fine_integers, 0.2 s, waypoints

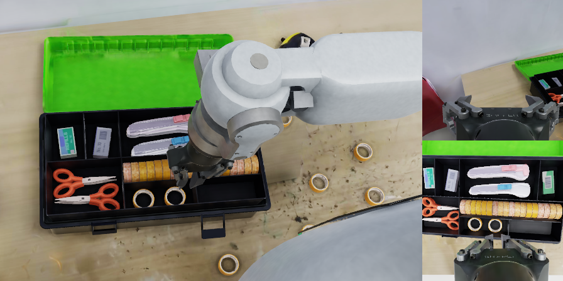R 283 36 149, 0 9 -100, -9 -99 -9, 15. L 308 462 276, 76 -30 -58, -38 -93 -2, 102. Camera 26 194 932, 37 -25 -90, -26 -95 16
28341,3580,14925,-30454,1341,14,1514,30830,46214,27572,26047,-5244,13581,10180

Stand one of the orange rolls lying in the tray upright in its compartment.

29300,3605,14263,-31393,812,-2,1513,30830,46214,27572,26047,-5244,13581,10180
